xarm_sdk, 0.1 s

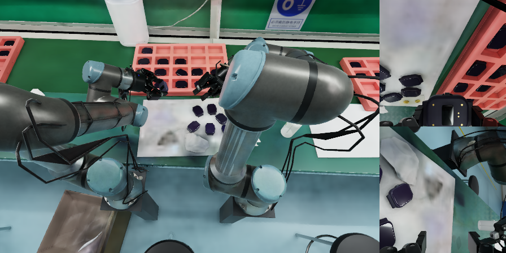R 378 -31 151, -37 75 -55, -11 55 83, 56. L 404 125 160, 34 -67 -66, 92 37 10, 61. Camera -185 -14 930, 47 2 -88, 4 -100 0
right.set_servo_cartesian([377.8, -30.7, 150.7, 123.8, -6.9, -158.6])
right.set_gripper_position(545)
left.set_servo_cartesian([404.4, 125.1, 159.9, 171.1, 47.9, 104.9])
left.set_gripper_position(593)

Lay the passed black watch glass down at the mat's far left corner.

right.set_servo_cartesian([364.8, -39.3, 137.1, 132.3, -7.0, -162.1])
right.set_gripper_position(546)
left.set_servo_cartesian([403.5, 137.7, 146.2, 172.0, 40.5, 103.3])
left.set_gripper_position(204)
